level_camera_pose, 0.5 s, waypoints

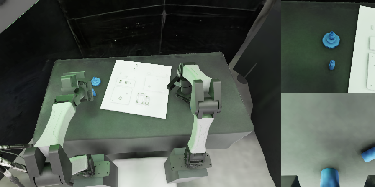R 287 847 430, 24 94 -22, 67 0 74, 29. L -305 762 440, -5 70 71, 100 0 7, 61. Camera 889, -2 86 51, 100 2 0
R572712357524594478567500574029 L424690360495570571600500507061

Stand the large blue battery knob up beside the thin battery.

R572712358525594478566500575023 L424690360495570571600500507060
